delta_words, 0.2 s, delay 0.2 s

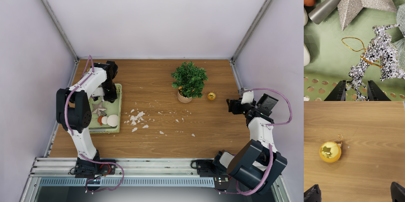R 435 713 421, -8 59 81, 100 1 9, 63. L -232 769 461, -7 100 -4, -25 2 97, 19. Camera 849, 0 86 51, 100 0 0

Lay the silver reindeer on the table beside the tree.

R right 0 tipaway 0 open 1 L right 43 up 68 near 24 tipaway 4 cw 13 tipright 1 close 3
